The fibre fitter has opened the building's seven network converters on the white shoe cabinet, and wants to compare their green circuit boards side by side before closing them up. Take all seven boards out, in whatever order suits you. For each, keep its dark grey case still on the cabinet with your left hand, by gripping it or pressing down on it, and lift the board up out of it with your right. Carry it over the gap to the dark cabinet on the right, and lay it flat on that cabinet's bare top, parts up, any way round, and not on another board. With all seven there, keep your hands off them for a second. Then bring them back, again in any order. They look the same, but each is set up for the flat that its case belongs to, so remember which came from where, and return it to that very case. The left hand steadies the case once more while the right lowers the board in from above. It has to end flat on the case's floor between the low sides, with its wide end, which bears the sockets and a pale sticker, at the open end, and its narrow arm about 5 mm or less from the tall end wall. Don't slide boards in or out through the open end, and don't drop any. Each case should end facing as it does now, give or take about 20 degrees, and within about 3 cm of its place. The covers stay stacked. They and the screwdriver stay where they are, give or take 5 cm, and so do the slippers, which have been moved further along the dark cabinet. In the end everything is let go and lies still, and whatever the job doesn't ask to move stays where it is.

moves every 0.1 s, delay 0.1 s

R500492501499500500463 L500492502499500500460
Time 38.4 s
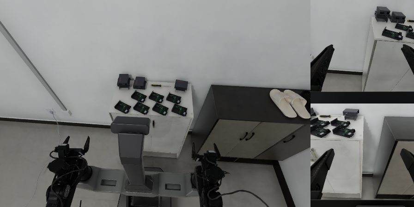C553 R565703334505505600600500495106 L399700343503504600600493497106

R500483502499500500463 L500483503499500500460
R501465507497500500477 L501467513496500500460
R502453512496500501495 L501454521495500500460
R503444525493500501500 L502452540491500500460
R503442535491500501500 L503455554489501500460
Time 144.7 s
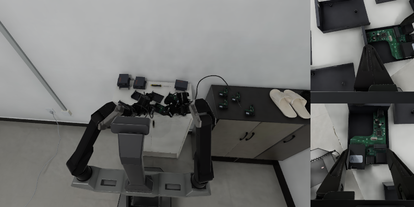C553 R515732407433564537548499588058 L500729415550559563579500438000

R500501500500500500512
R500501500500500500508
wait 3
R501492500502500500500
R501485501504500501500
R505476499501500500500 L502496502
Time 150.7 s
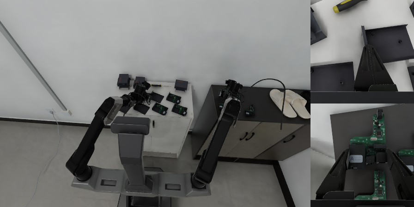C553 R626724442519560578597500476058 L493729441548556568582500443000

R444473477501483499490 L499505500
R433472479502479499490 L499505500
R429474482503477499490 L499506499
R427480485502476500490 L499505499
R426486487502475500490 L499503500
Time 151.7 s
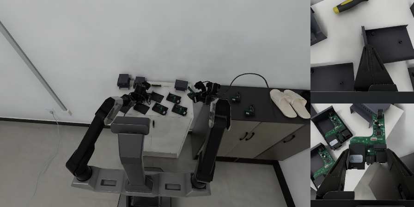C553 R561714426458559569585500552058 L493729441548556568582500443000

R424503500500474500490 L499502499
R424509504500474500490 L499502499
R425515507499476501490 L499502499
R438520512498481501490
R449523515498485500490
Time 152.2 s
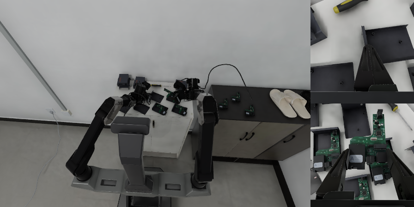C553 R526715427433558546556499583058 L493729441547556568582500443000

R466527515499491500490
R477531513499495500490
R486529507499497500490
R491524505
R495514502
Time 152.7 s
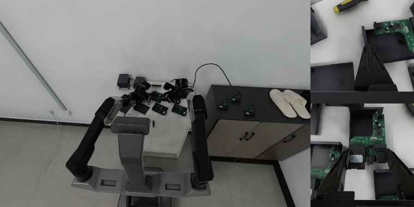C553 R513727432428559537546501589058 L493729441547556568582500443000

R498504500
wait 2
R499498501
R499498501
hold
R498502501
R496505501
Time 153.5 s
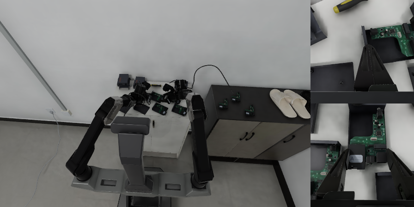C553 R512730433428559536546501589058 L493729441547556568582500443000

R494507502
R493508502
R494509502
R495508503
R497505502
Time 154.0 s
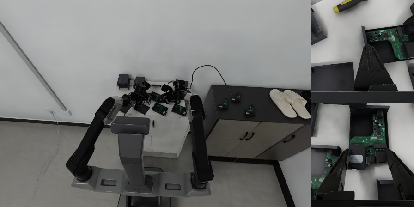C553 R509731433428559536545500589058 L493729441547556568582500443000

R499503501
hold
hold
hold
R500501500499500500514
R500501500499500500512
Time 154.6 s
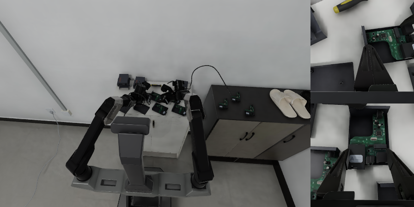C553 R509732434427559536545500589060 L493729441547556568582500443000

R500501501500500500508
hold
hold
hold
R500493500501500500500
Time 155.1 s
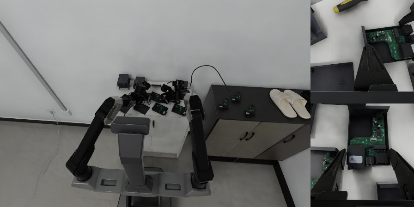C553 R509732434428559536545500589069 L493729441547556568582500443000

R501485501503500500500
R501476501505500501500 L502496502501500499500
R501468502506500501500 L503491505
R505466498501500500500 L503477505503500497500
R509467495496500499500 L503463505506500495500
R517474496498503499500 L502456504508500494500
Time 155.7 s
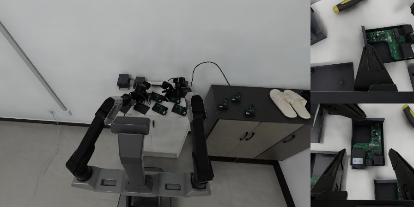C553 R509723433428559536545500589069 L493729441547557567582500443000

R524483498500506500500 L501450504509500493500
R540489493500512500500 L495453499508500494500
R553488491500517500500 L489460493508501495500
R566486488500521499500 L478468483506501496500
R572484488501524499500 L470471476505500496500
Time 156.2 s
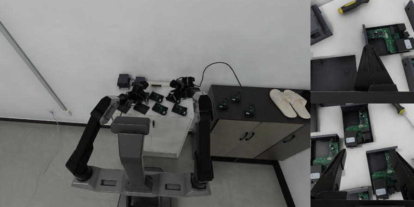C553 R526718430435561546560503580069 L489723436548556568582500442000

R575486486501526499500 L466470473505500497500
R575489485501526499500 L467471473505501497500
R574491485501526499500 L468474475505501496500
R574493486500527499500 L470477477505501496500
R574495485500527499500 L479478485505501497500
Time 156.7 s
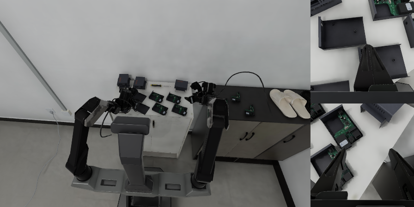C553 R562715425463562569589502546069 L472723420547559566581500441000

R573496485500526499500 L487477492506500496500
R573497485500526499500 L497475501507500495500
R574498486500526498500 L501474505507500496500
R572500485499525498500 L504473508507500495500
R570502485499523499500 L504473509507500495500
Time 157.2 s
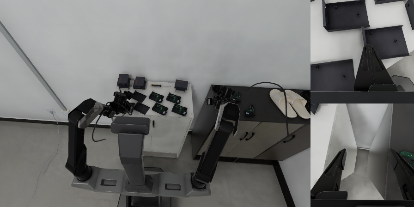C553 R594715420495563577600501506069 L466724415547560564581500441000

R557503488500518500500 L504474509507500495500
R547505491500513500500 L504474508507500495500
R530510496499508500500 L503481506506500497500
R518513499499505500500 L502489504503500498500
R508517502 L501494502
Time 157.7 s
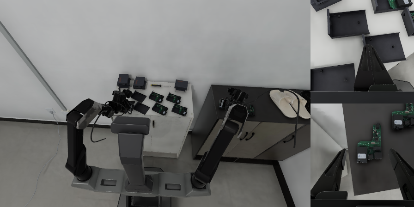C553 R620717415517564575597500477069 L466719416549556567581500441000

R504519503 L501496501
R502514501 L500498501
R501508500
hold
hold
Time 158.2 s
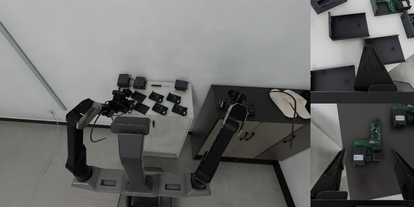C553 R621722416518565574597501476069 L467718416549555567581500441000

hold
R500506499
R500514500
R500524501
R500532503
R500528503
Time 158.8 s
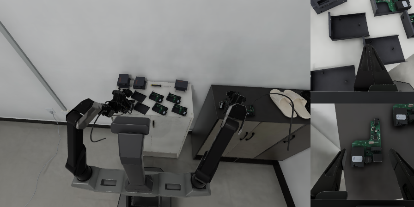C553 R622725416519563575597500476069 L467718416549555567581500441000

R500522503
R500512502
R499505501
R499502501
hold
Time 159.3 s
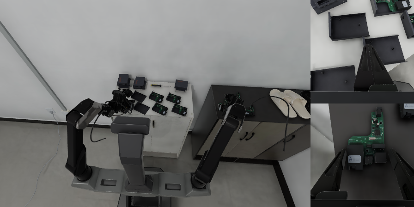C553 R623733417519564574597500476069 L467718416549555567581500441000

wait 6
R499500500500500500475 L500506500
R500500500500500500475 L500512500499500501500
R500499500500499500486 L500522500496500503500
R500500500500500500487 L499531500495500504500
R501500499500500500487 L499527500495500503500
